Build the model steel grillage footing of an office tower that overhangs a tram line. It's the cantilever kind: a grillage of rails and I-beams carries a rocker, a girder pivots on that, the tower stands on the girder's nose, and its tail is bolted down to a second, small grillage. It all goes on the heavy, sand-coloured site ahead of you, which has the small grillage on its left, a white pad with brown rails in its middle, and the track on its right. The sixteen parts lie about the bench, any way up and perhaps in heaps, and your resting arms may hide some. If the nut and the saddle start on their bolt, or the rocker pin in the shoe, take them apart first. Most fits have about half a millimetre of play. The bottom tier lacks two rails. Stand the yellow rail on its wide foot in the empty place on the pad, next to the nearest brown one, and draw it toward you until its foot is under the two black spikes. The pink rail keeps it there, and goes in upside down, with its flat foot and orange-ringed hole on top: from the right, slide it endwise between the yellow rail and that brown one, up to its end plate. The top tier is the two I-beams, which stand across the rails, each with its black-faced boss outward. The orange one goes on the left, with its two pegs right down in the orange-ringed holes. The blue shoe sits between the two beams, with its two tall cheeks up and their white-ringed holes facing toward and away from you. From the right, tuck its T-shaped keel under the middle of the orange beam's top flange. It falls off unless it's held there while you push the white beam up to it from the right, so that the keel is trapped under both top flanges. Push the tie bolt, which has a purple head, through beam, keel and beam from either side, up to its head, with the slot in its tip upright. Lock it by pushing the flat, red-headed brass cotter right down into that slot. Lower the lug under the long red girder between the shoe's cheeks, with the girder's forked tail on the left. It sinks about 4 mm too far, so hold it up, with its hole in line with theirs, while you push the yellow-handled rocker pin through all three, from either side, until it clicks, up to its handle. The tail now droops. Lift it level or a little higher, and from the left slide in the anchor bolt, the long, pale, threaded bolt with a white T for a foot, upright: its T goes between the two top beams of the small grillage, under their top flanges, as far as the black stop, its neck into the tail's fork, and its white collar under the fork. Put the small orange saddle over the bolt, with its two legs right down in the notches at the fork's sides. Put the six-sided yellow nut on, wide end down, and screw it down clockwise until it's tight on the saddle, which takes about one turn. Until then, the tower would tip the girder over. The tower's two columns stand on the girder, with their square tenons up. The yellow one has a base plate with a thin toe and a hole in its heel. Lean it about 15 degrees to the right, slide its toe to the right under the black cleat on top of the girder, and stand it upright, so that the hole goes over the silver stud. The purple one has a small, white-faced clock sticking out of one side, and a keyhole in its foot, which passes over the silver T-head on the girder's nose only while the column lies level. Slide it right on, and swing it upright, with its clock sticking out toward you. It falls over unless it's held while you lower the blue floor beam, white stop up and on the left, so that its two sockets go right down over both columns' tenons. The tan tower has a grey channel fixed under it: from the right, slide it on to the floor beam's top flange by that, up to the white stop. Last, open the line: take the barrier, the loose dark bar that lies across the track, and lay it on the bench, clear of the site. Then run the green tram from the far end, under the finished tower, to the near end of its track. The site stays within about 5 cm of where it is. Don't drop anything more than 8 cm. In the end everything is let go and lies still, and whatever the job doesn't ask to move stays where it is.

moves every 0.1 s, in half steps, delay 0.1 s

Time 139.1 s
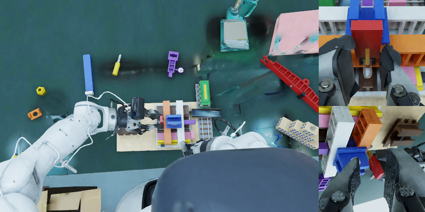C575 R518718276456589513416465459022e613686232 L500733302596527502503498400021e412665247

Re513488511
hold
hold
hold
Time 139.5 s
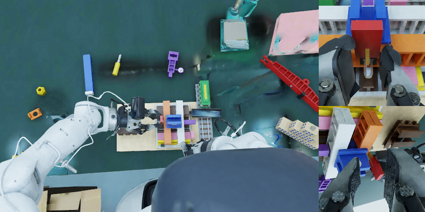C575 R519718276457589512416465460022e614685234 L500734302596527502503498400021e412666247

L502502500500502500505
L504506500
L504504502
hold
L500502500
